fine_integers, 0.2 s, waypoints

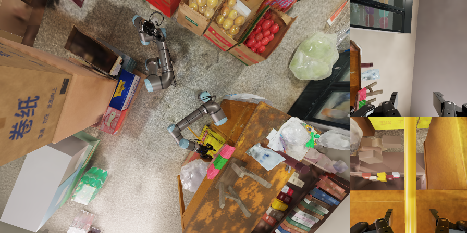R -384 -554 660, 23 -95 -21, 97 24 0, 60. L 29 338 705, -5 -81 59, -4 59 81, 60. Camera -206 97 1644, -13 -18 -97, 64 -77 6
-38384,-55360,66015,11641,14807,-9372,5974,2903,33807,70521,9428,-606,141,5996

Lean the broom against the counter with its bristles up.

-38811,-53929,65506,11648,14794,-9378,6016,2890,33822,70503,9430,-608,144,6015
